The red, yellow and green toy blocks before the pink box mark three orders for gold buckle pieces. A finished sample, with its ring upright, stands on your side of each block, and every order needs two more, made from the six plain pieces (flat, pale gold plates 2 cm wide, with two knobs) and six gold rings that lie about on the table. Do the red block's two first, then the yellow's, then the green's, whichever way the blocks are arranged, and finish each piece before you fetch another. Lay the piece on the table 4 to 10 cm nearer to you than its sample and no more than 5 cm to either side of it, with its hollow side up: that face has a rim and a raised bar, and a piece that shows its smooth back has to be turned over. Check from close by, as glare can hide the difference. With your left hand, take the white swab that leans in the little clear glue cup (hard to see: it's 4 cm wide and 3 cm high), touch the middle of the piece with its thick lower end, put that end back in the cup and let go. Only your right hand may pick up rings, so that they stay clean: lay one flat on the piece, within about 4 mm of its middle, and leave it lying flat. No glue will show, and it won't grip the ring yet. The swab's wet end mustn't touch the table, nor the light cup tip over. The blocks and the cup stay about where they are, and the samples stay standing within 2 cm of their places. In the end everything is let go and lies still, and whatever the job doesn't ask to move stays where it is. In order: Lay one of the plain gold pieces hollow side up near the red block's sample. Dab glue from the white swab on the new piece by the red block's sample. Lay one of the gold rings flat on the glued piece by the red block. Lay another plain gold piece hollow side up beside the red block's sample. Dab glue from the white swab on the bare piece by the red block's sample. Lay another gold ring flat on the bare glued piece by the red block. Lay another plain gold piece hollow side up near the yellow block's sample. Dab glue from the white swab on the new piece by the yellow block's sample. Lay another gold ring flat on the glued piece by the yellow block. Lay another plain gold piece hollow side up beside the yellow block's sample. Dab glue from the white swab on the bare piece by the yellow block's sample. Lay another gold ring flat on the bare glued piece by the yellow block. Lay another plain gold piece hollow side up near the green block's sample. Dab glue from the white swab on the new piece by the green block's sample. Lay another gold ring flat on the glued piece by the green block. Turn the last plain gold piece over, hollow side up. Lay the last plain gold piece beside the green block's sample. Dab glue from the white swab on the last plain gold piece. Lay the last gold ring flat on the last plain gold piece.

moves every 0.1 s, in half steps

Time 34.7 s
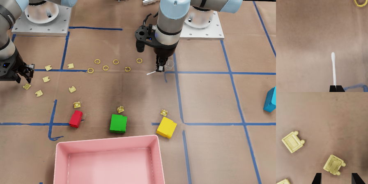C560 R399696366500600500400500498036 L526678368500600500514500599002

L248516410
L292518434
L259532448
L239546469
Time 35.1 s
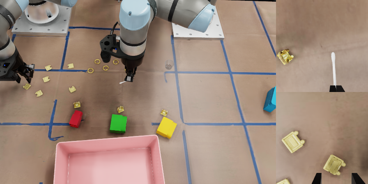C560 R399696366500600500400500498036 L499679358500600500514500599002

L290540482
L276550500
L284554516
L298556524
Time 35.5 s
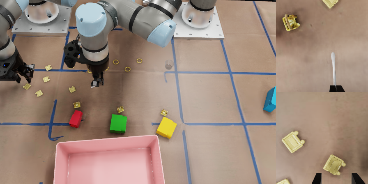C560 R399696366500600500400500498036 L475684357500600500514500599002

L335548527
L388536522
L434524516
L466514510
